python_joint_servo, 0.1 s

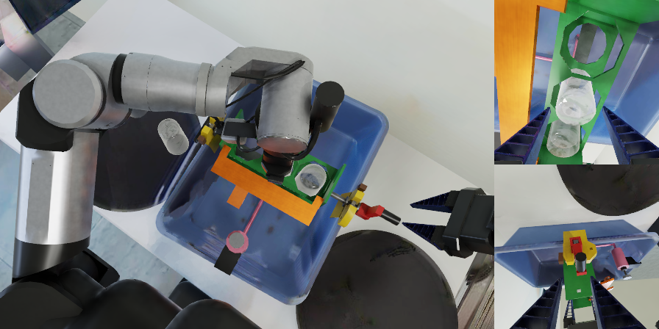R joints -87 -63 53 -59 -120 98 21, 440 -182 270, -10 50 -86, -99 -7 7, 39. L joints -113 55 -84 -90 109 83 -82, 409 86 231, 5 0 -100, 94 35 5, 73. Camera 190 22 935, 23 16 -96, 57 -82 0
right.servo_j([-1.522, -1.101, 0.916, -1.027, -2.090, 1.703, 0.359])
right.gripper.move(0.039)
left.servo_j([-1.967, 0.966, -1.460, -1.579, 1.902, 1.450, -1.437])
left.gripper.move(0.073)

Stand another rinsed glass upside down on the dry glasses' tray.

right.gripper.move(0.040)
left.servo_j([-1.955, 0.964, -1.466, -1.589, 1.893, 1.435, -1.444])
left.gripper.move(0.074)
